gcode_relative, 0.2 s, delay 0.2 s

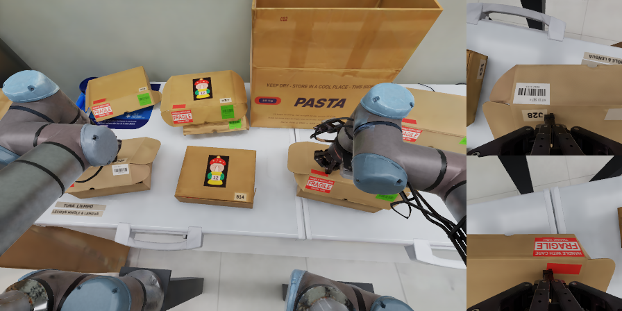R 379 -258 156, 4 -1 -100, 19 98 0, 0. L 387 430 173, 4 1 -100, -18 98 0, 0. Camera 79 -4 750, 49 6 -87, 6 -100 -4

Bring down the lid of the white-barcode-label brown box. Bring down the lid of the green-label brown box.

T1 G91 G1 X-3.2 Y0.4 Z-9.2 A-0.1 B0.6 C0.0 S0.0
T2 G91 G1 X-4.5 Y-0.6 Z-11.2 A0.0 B0.1 C0.0 S0.0
